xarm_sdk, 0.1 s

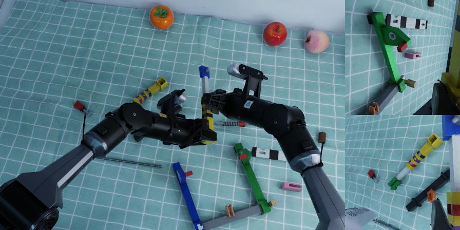R 401 -31 241, 43 60 -68, 18 -79 -58, 29. L 316 -31 211, 17 -78 -60, 7 -59 80, 26. Camera -5 3 1022, 41 6 -91, 15 -99 0
right.set_servo_cartesian([401.3, -31.0, 241.3, -139.4, -26.7, -8.3])
right.set_gripper_position(245)
left.set_servo_cartesian([316.1, -31.1, 210.9, 126.7, -2.7, 10.0])
left.set_gripper_position(218)

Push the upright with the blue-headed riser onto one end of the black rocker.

right.set_servo_cartesian([396.2, -40.9, 247.1, -139.9, -26.5, -8.3])
right.set_gripper_position(247)
left.set_servo_cartesian([315.6, -30.3, 213.0, 126.4, -2.6, 10.1])
left.set_gripper_position(0)
